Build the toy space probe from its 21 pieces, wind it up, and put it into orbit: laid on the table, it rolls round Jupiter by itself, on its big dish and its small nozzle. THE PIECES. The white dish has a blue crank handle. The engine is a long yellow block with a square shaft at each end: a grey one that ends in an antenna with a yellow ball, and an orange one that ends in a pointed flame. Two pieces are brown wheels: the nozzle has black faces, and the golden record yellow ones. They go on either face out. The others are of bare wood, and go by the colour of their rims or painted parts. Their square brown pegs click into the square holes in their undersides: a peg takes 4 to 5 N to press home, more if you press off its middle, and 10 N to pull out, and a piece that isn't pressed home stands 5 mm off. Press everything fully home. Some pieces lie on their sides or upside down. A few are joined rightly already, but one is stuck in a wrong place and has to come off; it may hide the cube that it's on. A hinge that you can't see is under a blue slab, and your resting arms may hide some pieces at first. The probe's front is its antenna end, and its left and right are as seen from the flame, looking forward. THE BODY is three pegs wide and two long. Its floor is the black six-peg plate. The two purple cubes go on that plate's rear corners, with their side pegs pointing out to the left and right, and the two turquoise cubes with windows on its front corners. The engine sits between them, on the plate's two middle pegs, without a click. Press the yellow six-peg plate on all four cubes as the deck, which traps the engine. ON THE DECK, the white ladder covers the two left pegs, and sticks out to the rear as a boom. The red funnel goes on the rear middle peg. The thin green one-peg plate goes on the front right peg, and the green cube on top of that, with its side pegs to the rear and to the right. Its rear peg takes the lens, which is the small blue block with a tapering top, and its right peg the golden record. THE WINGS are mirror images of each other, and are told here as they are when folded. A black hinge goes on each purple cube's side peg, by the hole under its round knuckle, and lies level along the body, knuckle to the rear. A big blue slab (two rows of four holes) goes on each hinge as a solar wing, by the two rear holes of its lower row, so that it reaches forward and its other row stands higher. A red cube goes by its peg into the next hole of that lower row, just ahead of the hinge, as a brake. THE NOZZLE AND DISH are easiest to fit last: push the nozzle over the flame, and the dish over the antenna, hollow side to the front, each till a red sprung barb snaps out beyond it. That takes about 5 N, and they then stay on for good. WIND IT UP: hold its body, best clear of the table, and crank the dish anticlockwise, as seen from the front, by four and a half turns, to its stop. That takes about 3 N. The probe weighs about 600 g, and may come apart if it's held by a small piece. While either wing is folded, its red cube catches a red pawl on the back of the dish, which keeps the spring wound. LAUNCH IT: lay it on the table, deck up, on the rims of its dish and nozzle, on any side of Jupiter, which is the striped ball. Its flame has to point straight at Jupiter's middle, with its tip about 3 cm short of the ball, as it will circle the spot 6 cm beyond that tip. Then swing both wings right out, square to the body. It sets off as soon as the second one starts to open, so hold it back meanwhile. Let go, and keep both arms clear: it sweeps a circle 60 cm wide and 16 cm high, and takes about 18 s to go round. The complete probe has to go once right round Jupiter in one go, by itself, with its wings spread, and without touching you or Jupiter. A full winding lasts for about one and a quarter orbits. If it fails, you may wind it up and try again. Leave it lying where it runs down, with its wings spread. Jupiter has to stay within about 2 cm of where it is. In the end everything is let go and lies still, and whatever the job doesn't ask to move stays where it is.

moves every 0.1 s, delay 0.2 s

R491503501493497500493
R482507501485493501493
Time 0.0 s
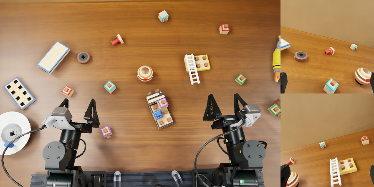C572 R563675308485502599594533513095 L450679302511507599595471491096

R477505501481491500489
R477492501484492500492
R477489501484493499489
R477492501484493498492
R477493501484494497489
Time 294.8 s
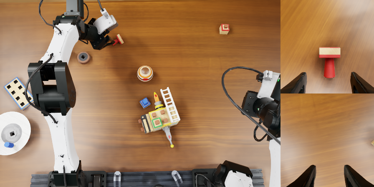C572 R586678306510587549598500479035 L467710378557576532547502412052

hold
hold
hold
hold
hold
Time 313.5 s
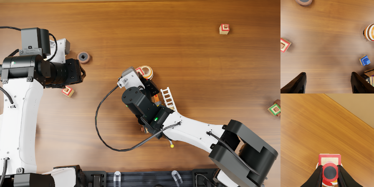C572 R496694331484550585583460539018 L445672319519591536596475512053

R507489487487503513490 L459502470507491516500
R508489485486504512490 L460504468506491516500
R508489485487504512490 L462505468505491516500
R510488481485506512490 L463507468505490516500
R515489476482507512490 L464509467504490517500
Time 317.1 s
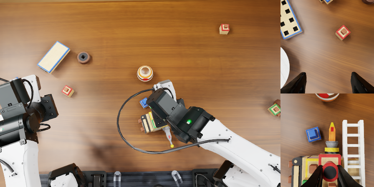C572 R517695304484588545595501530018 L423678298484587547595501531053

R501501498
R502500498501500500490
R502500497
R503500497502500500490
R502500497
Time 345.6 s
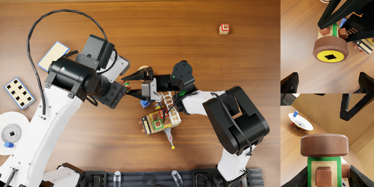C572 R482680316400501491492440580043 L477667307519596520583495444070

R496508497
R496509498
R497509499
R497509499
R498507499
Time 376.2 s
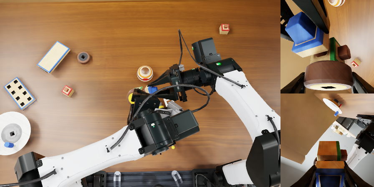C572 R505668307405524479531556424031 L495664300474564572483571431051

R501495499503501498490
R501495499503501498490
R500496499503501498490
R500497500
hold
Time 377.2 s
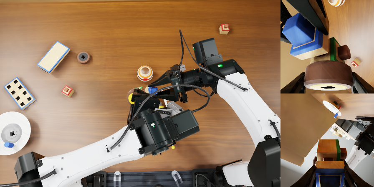C572 R505667307406527481532557424031 L495664300474564572483570431051

R500498501
R500498501
R500498501
R500498501
R499498501
R499498501
R500498501
R500498501
R499498501
R499498501
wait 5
L502499501501500499490
L504499502501500498490
L506499503502500497490
L507499503502500496490
R500500501502500501490 L506499503502500497490
R500499503503500501490 L506499503502500497490
R500499503503500502490 L506499502501500497490
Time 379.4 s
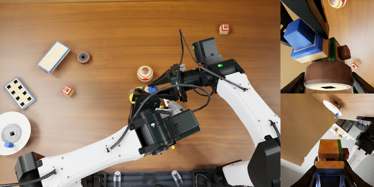C572 R505667307406527481532558425031 L496664300475564573484571432051

R499499503503500502490 L505500501
R500500500501500501490 L504501500
R502501498498500500490 L505502500
R502502498 L505502499499501497490
R502501498 L505502499499501497490
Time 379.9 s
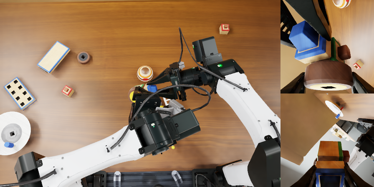C572 R504667308405527481531561427031 L496663301475562574484573434051

R502500498 L504502499
R502500498 L504502499
R502500498 L503501499
L503501499
L502500499
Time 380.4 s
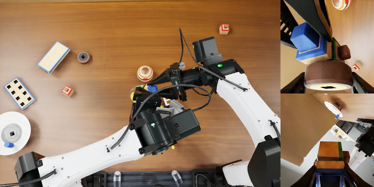C572 R504667308406527482532559426031 L497663301476563574485573433051

hold
hold
hold
hold
hold
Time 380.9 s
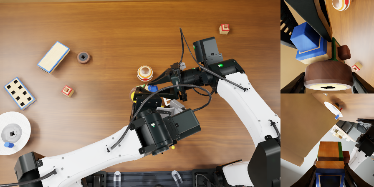C572 R505667308406527482532559426031 L497663301476563574485573433051

hold
R497503498499498497490 L504497500501500498490
R495506498499496494490 L508494500502501496490
R493507499500496494490 L510492500503501494490
R489509501502495496490 L511488503504500493490
R488511499501496497490 L511487502504500493490
R487512498500496497490 L512485502505501492490
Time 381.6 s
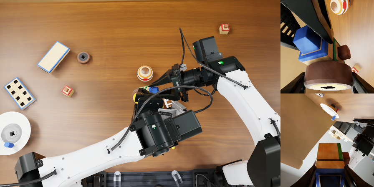C572 R506668307407531480535556425031 L499664301479564574486573433051

R487512498500496497490 L512485502505500492490
R488512498500496496490 L512486502504500492490
R488512497500496496490 L512486502504501492490
R488512498500496496490 L512486502504501492490
R489509499500497497490 L508488502503500494490
R490507500500497498490 L505491502502500496490
R491505500500498498490 L503492502502499497490
R491505500500497498490 L503492502502499497490
R492504501500498499490 L501494502502499498490
R493502502 L499496502501499499490
R494500503501499500490 L497498502500498500490
R494498503 L495499502500498501490
R494499503 L495499502
R494499503 L496499502
R494499503 L496499502
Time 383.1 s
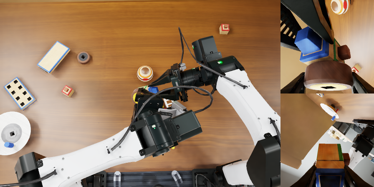C572 R505668307407531480535557426031 L498664301478563574486573433051

R494499503 L496499502
R495499503 L496499502
R495499503 L496499502
R496499503 L497499502
R498499502 L498499502
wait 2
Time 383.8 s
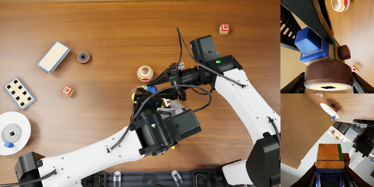C572 R504668308407531479536557426031 L497664301477563574486573433051

hold
hold
R500500500500500500523
R500500500500500500523
R501501500500500500515
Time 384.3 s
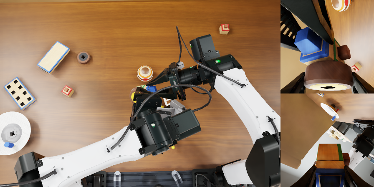C572 R503667308407531479536558427039 L497664301477564573486573433051

R504506502 L499496503
R505507503 L499496503
R504507502 L499496503
R514503506499502500500 L499496503
R524499511498503501500 L499496503
R535499514505502498500 L499502501497497495490
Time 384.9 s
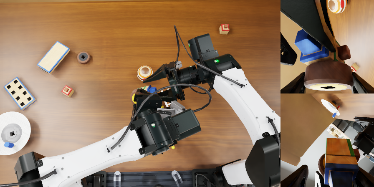C572 R503666307407530477536557426053 L498665300477565572486572431051

R538499514515500496500 L498509500492494489490
R536504508525498492500 L499515497487492484490
R533512503531497488500 L499518495484490481490
R531515498529497484500 L501519492483489479490
R531514493527497482500 L502519490483489478490
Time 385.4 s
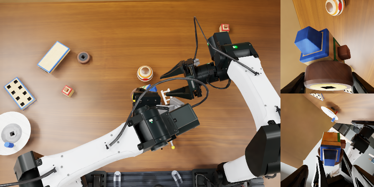C572 R517667311408536483537560429053 L497667302479572566497567426051

R533517491524498481500 L503517488483489477490
R534521493521498479500 L503517486482489477490
R535521495520498478500 L503517484481490477490
R535521495520498478500 L504519483481490478490
R537521496519499478500 L505519482480490478490
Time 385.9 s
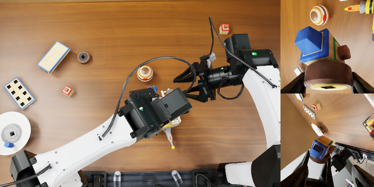C572 R528670311418557496551571451053 L500672301493585551523552417051

R539520495518499477500 L507518482480491478490
R541520496517499476500 L508515482480491478490
R542519495517499475500 L509513481480491477490
R544519495516500474500 L510511481480491477490
R545518494515500474500 L510510481479492476490
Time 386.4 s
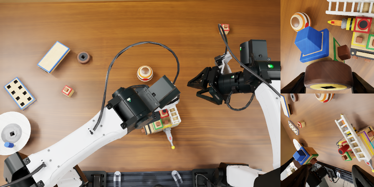C572 R541674312434574513568567469053 L503676300510593536543528414051

R546517494513501473500 L511509481479493476490
R547516494512501473500 L512508481479493476490
R548514492511501472500 L513506480479494475490
R549513491510502472500 L512505480479494475490
R549512490509503471500 L511504480479495475490
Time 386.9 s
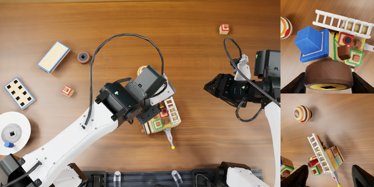C572 R557677312457585531584550480053 L507679300533592523556500417051

R549511489507503471500 L511503480479496475490
R550509486505504471500 L510503480479497474490
R551508485505505471500 L509502479479497474490
R551506483504506470500 L507502477478498474490
R551504481502506470500 L506502476478500473490
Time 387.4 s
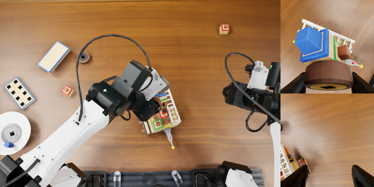C572 R573677310486588546595525483053 L510681300557581512559471424051

R538505485500505478500 L503504474479501473490
R525507488498504485500 L501505472479502473490
R514509491497503492500 L497503468479503472490
R510509492497503494500 L495502467479504472490
R508508493497502495500 L492500463479505472490
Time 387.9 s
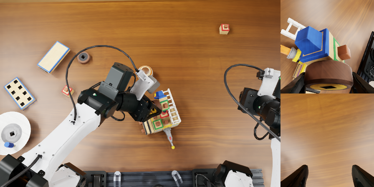C572 R584676307506586550598505480053 L510686298578562504548443434051

R508507494498502496500 L490498461480507472490
R506505495498502497500 L492495466483507479490
R504503497 L493495468485507481490
R502502498 L494496472488507482490
L492500471487506484490
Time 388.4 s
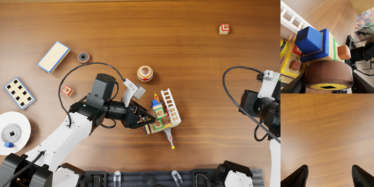C572 R586678306510587549598500479053 L507689292591540496530424442051

L494500473487506487490
L496502478489505490490
L498504483490505493490
L499507485490504495490
L499508486491504496490
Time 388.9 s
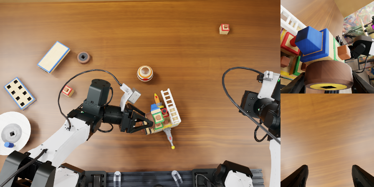C572 R586678305511587548598500478053 L506690289595530492521419445051

L499507486492504497490
L499505484492504497490
L499502485493504496490
L498501485494504496490
L498501484493504496490
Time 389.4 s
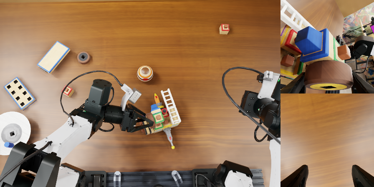C572 R586678305511587548598500478053 L506692290595529492521418446051

L498501483494504496490
L498501483493504496490
L498499486494504497490
L500496491497503497490
L500497495499502498490
